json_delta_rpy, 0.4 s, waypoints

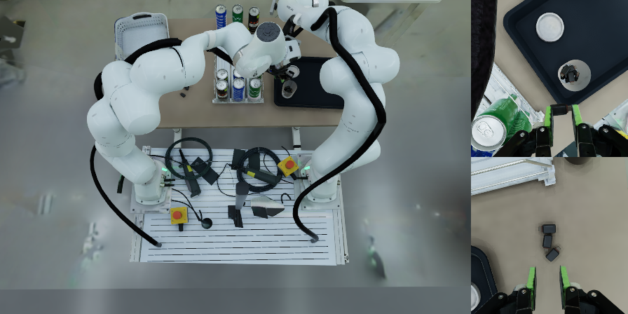R 647 -258 66, 2 11 -99, 97 -23 0, 30. L 351 -188 164, 13 -26 -96, -56 -82 14, 28. Camera -242 6 1151, 24 0 -97, -1 -100 0

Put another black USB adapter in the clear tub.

{"right": {"position": {"x": 0.1, "y": 0.1, "z": -0.1}, "rotation": {"roll": 0.0, "pitch": 0.0, "yaw": 0.1}}, "left": {"position": {"x": 2.3, "y": -32.5, "z": -32.5}, "rotation": {"roll": -1.2, "pitch": -0.7, "yaw": 0.5}, "grip": 0.00}}
